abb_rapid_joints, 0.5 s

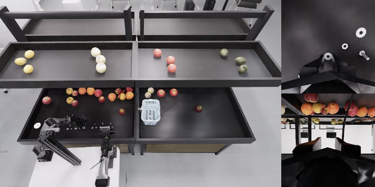R joints 0 12 -5 2 19 -2, 188 -295 274, 94 -1 -34, 1 100 -1, 29. L joints -41 135 -77 -2 36 3, 311 31 17, 4 -5 -100, 66 76 -1, 19. Camera -445 -565 1627, 60 -2 -80, -4 -100 0
T_ROB_R: MoveAbsJ [-0.4,11.7,-5.1,2.1,18.8,-2.3], vmax, fine, tool0;
T_ROB_R: g_MoveTo 29.2;
T_ROB_L: MoveAbsJ [-40.5,134.5,-76.6,-2.3,35.5,2.7], vmax, fine, tool0;
T_ROB_L: g_MoveTo 18.8;

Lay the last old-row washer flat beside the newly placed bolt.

T_ROB_R: g_MoveTo 29.7;
T_ROB_L: MoveAbsJ [-40.7,134.7,-77.0,-2.6,35.3,2.9], vmax, fine, tool0;
T_ROB_L: g_MoveTo 13.9;
